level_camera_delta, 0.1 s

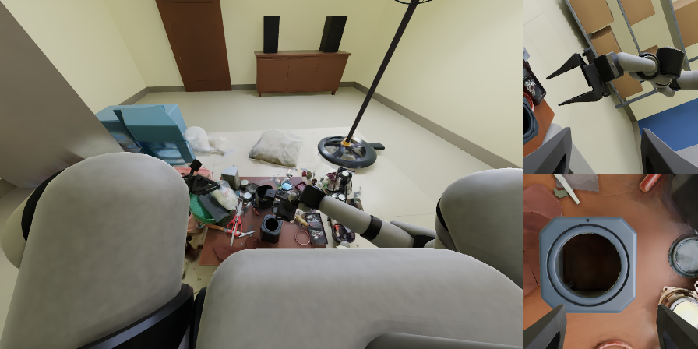R 77 591 336, -36 92 14, 34 -1 94, 54. L -189 455 384, 100 0 1, 0 -89 -45, 40. Base. Camera 774, 0 72 70, 100 0 0

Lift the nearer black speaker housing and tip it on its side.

R502501500500500500499 L500499500500500500499 B500500500
